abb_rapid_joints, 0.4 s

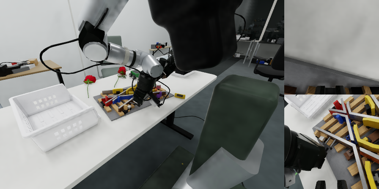R joints -21 -62 66 -114 -59 2 -94, 173 -68 142, 25 79 -56, 73 -53 -42, 16. L joints -60 27 -102 -103 17 79 141, 168 69 44, 26 6 -96, -23 97 0, 14. Camera -295 509 447, 62 -62 -48, -70 -71 0
T_ROB_R: MoveAbsJ [-21.3,-62.5,65.6,-113.9,-58.8,2.4,-93.9], vmax, fine, tool0;
T_ROB_R: g_MoveTo 16.4;
T_ROB_L: MoveAbsJ [-60.4,26.9,-102.0,-102.6,17.5,79.2,141.5], vmax, fine, tool0;
T_ROB_L: g_MoveTo 13.8;

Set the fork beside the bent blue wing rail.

T_ROB_R: g_MoveTo 16.0;
T_ROB_L: MoveAbsJ [-60.9,27.5,-101.6,-102.4,18.0,78.7,141.9], vmax, fine, tool0;
T_ROB_L: g_MoveTo 0.0;
